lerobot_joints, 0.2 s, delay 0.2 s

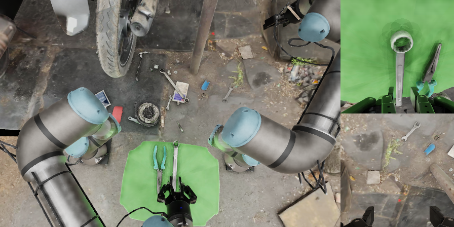R joints 61 -103 89 -95 -71 -41, 510 -452 458, 43 13 -90, -27 96 1, 88. L joints -47 -76 76 -51 -65 -143, -141 -47 321, 71 9 -70, 1 99 14, 31. Camera -150 -22 1049, 36 1 -93, 4 -100 1
{"right_j1.pos": 60.9, "right_j2.pos": -103.0, "right_j3.pos": 88.7, "right_j4.pos": -94.9, "right_j5.pos": -71.5, "right_j6.pos": -41.3, "right_grip.pos": 100, "left_j1.pos": -47.3, "left_j2.pos": -75.6, "left_j3.pos": 76.3, "left_j4.pos": -50.5, "left_j5.pos": -65.4, "left_j6.pos": -142.7, "left_grip.pos": 35}

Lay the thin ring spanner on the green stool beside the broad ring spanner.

{"right_j1.pos": 60.9, "right_j2.pos": -103.0, "right_j3.pos": 88.7, "right_j4.pos": -94.9, "right_j5.pos": -71.5, "right_j6.pos": -41.3, "right_grip.pos": 100, "left_j1.pos": -40.8, "left_j2.pos": -80.8, "left_j3.pos": 81.9, "left_j4.pos": -53.1, "left_j5.pos": -65.4, "left_j6.pos": -149.1, "left_grip.pos": 35}
